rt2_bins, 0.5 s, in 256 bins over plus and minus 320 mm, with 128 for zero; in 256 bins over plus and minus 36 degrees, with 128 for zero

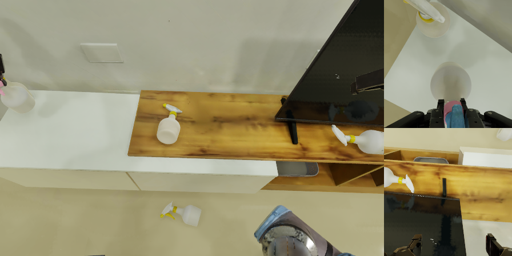R 370 -412 859, 49 -3 -87, 1 100 -3, 88. L 599 646 659, -15 -12 -98, 48 -88 3, 25. Camera 74 9 1187, 53 -4 -85, -4 -100 2

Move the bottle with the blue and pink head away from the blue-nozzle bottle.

0 128 128 128 128 128 128 0 139 117 120 137 123 20 255
